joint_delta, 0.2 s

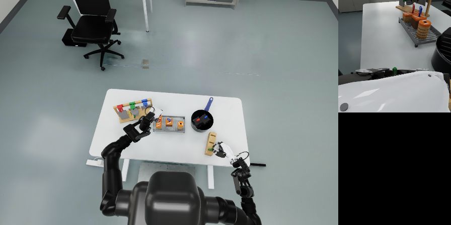R joints -21 -36 100 110 -77 24 -17, 338 -286 77, 21 89 -40, 97 -23 0, 6, tips -54 123 195, -56 169 188, -63 128 153, -84 130 144, -104 131 134. L joints -62 13 -35 -67 106 -40 27, 531 102 76, -7 -32 -94, 96 -27 2, 23, tips 38 128 191, 44 180 195, 56 130 159, 76 134 150, 96 137 141. Camera 67 10 1147, 43 2 -90, 7 -100 2

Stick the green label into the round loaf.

R500496505505504502495494t500499500i500500500 L500500500500500500500505t500500500i500499500
